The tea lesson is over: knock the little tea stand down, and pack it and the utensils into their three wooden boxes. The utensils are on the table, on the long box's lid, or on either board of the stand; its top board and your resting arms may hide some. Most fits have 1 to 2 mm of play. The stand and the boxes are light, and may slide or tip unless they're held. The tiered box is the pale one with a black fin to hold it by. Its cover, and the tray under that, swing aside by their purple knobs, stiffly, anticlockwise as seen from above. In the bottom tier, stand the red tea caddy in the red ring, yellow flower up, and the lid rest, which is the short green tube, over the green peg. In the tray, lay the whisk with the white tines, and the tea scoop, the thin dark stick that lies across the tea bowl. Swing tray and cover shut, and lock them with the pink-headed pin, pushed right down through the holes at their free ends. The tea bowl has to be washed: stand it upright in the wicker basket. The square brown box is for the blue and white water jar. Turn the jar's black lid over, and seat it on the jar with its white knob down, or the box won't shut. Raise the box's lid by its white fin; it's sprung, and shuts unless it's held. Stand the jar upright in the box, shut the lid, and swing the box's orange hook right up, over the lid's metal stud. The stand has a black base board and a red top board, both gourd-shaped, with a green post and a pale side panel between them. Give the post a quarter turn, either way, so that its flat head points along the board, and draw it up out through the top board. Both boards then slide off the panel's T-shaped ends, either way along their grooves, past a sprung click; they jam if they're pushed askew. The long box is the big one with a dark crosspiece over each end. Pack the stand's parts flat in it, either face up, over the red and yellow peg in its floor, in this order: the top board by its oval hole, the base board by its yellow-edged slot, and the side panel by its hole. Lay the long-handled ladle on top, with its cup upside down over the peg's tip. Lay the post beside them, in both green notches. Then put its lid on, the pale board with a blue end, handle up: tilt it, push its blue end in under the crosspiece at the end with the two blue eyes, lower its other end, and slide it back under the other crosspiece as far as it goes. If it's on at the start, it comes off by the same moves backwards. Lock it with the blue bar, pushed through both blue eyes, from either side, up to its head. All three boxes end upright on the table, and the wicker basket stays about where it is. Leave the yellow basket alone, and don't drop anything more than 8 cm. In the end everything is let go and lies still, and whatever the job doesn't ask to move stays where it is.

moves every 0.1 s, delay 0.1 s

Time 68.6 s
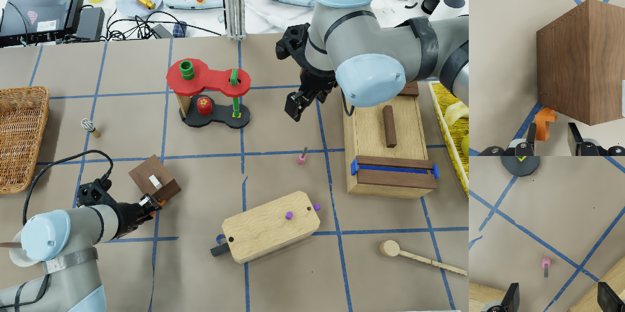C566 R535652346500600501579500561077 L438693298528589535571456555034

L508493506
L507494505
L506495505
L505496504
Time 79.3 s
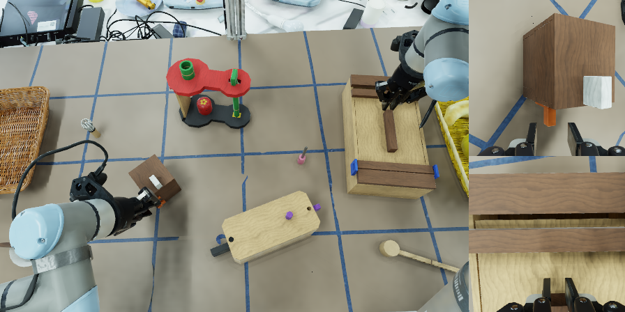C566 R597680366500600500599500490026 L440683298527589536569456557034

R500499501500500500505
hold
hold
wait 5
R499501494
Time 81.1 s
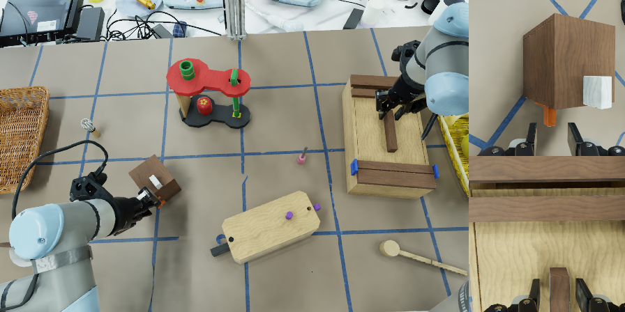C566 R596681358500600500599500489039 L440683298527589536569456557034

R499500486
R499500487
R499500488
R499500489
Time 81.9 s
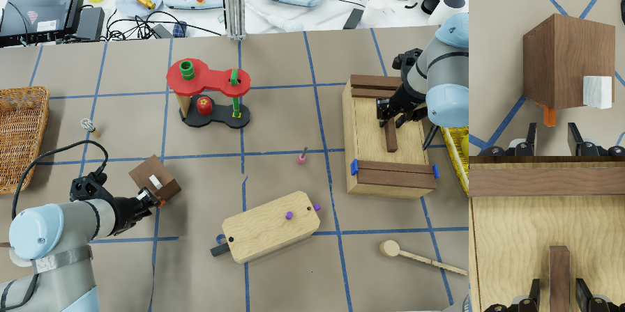C566 R595681352500600500599500489039 L440683298527589536569456557034

R500500493
R500500494
R500500494
R500500495
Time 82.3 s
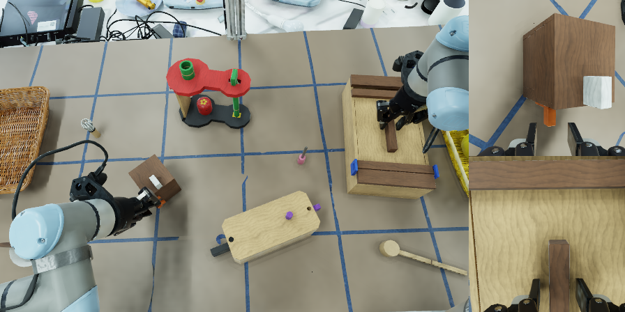C566 R595681351500600500599500489039 L440683298527589536569456557034

R500499495
R500499495
R500499495
R499500495
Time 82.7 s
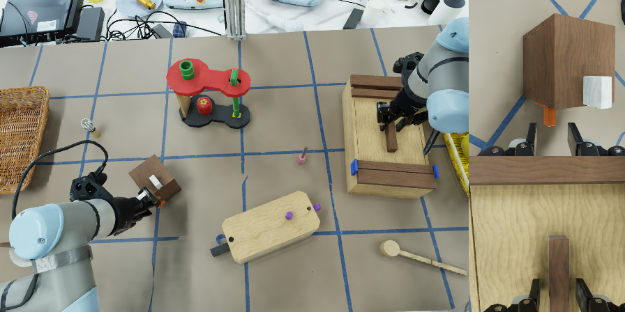C566 R595681350500600500599500489039 L440683298527589536569456557034

R499500495
R499500495
R500500495
R500499496
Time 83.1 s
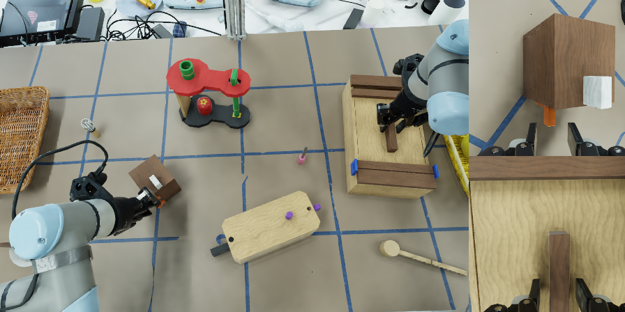C566 R595682349500600500599500489039 L440683298527589536569456557034

R500499497
hold
hold
hold
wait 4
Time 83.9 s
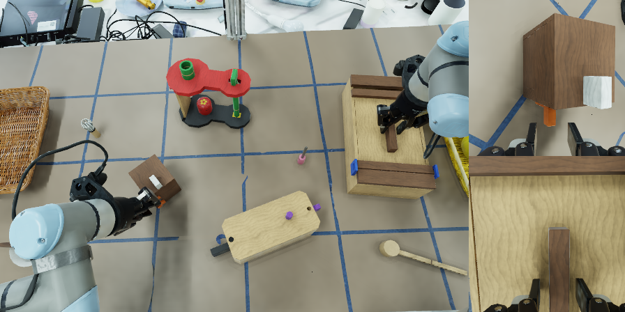C566 R595681348501600500599499490039 L440683298527589536569456557034

hold
R500501500
hold
R500500499500500500461
R500499499500500500461
R500499499500500500461
hold
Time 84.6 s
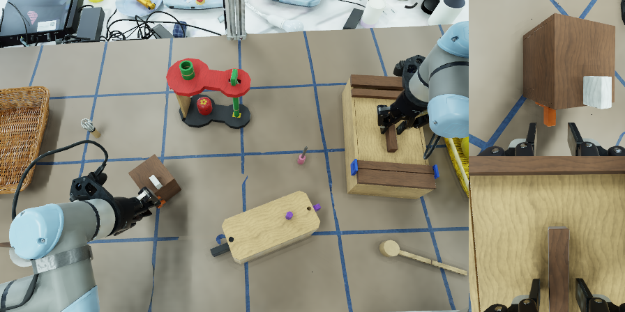C566 R595681348501600500599499490031 L440683298527589536569456557034

R500499500500500500477
R500500500500500500481
R500497500503500500481
R500494500505500500481
R500492500508500500490
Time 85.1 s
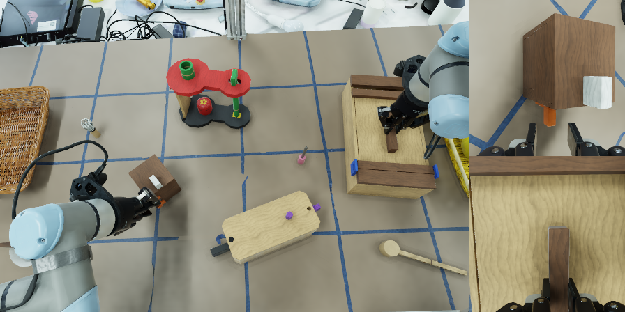C566 R595681347501600501599500490019 L440683298527589536569456557034

R500490500510500499490
R500489500510500499490
R500488500511500499490
R500491500508500499490
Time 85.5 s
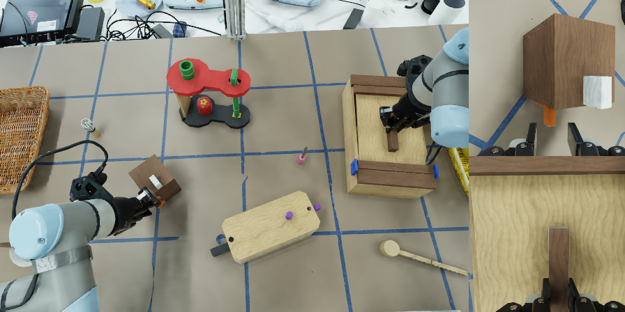C566 R595679347501600508599500490019 L440683298527589536569456557034

R500494501506500499490
R500496505504500499490
R501497509503500500490
R501497513
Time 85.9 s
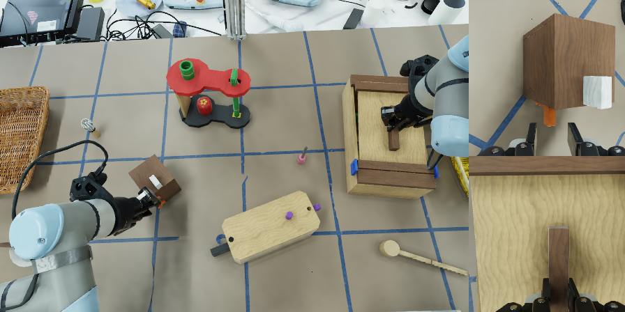C566 R595677348502599514599500490019 L440683298527589536569456557034

R501497516503500500490
R501498514
R501498514
R501498514502500500490
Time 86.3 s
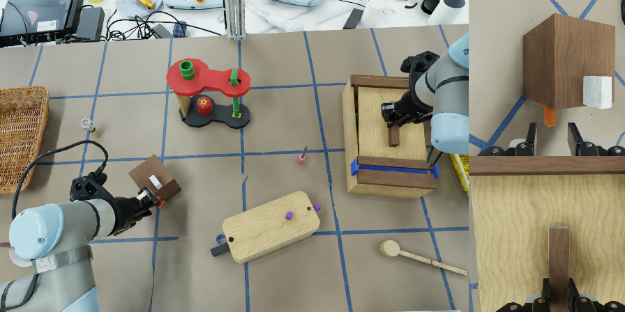C566 R595676350502599516599500490019 L440683298527589536569456557034

R501498512
R500498509
R500499506
R499500504
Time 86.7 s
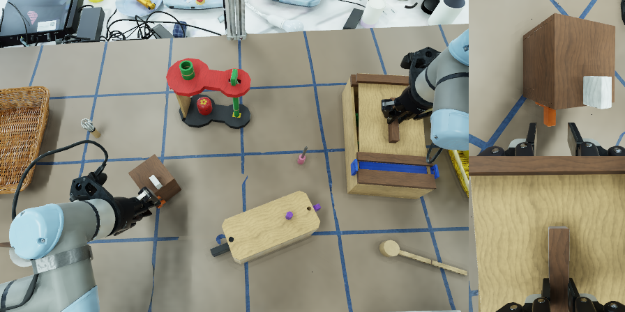C566 R596676353502599517599500490019 L440683298527589536569456557034

R499500503
R499493503
R499485503
R500478502
R500473502
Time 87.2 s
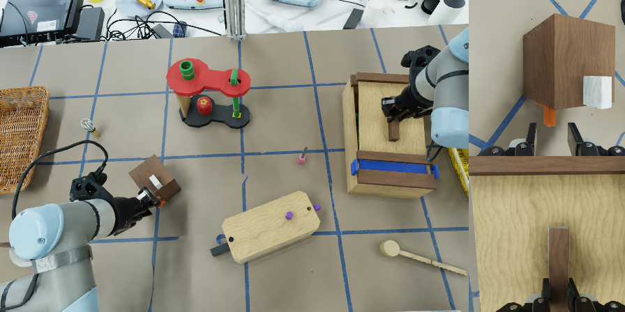C566 R596675353502599517599500490019 L440683298527589536569456557034

R500478502
R500484502
R500490502
R499494501
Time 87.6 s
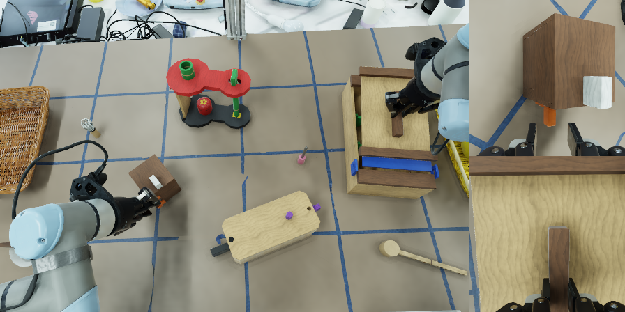C566 R596670354502599517599500490019 L440683298527589536569456557034

R499497501
hold
hold
hold
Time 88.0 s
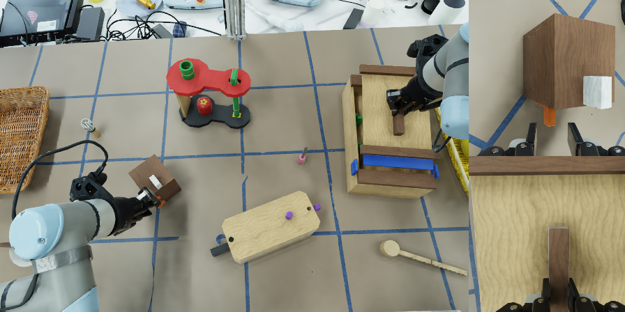C566 R596668354502599517599500490019 L440683298527589536569456557034

hold
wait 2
R500502500
R500502499
hold
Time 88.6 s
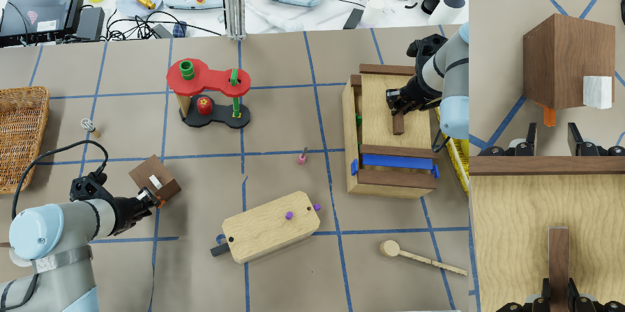C566 R595668354502598517599500490019 L440683298527589536569456557034

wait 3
R500477499
R500453499
R501429500
R501413500
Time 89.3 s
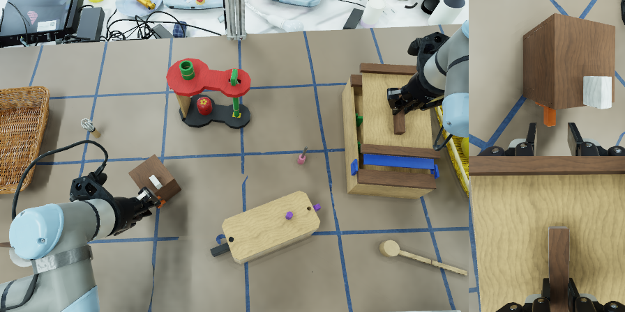C566 R595665354501599517599500490019 L440683298527589536569456557034

R501429500
R501426499
R501423499
R501414499
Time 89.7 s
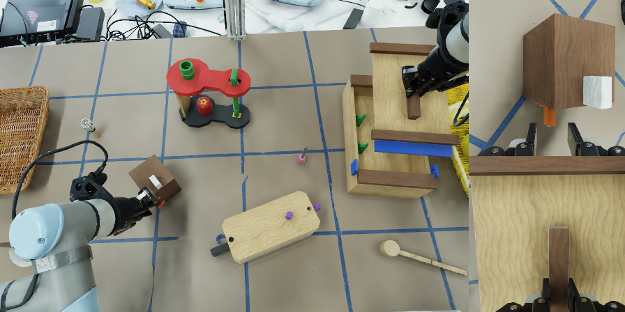C566 R595647354501599517599500490019 L440683298527589536569456557034

R501407499
R501426499
R500448499
R500469499
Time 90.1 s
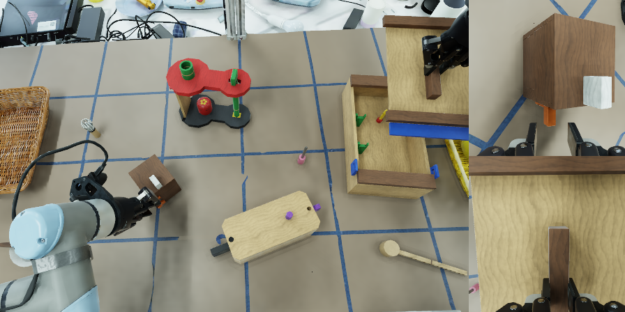C566 R595627354501599517599500490019 L440683298527589536569456557034

R500483499
R500491500
R500494500
R501497500
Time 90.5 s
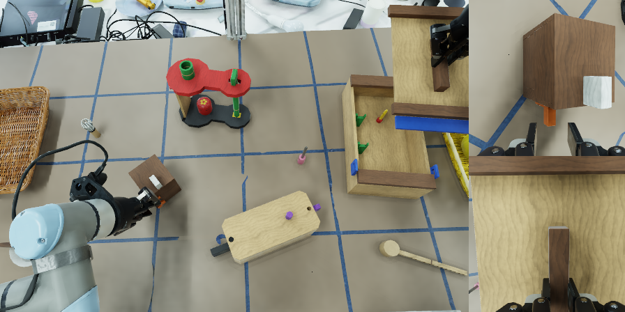C566 R595622353501599517599500490019 L440683298527589536569456557034

R501498500
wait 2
R496506507
R483523523499500500490
R461551546497500501490
